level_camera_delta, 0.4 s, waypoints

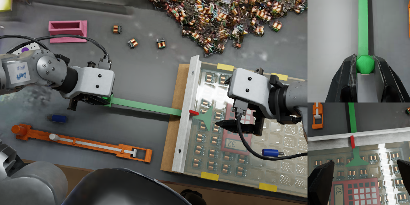R 137 600 140, -64 75 14, 25 4 97, 79. L -99 662 168, 57 81 -9, -17 1 -98, 18. Camera 724, 0 97 23, 100 0 0

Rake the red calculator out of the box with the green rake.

R502495503500501493501 L509502494499503503482
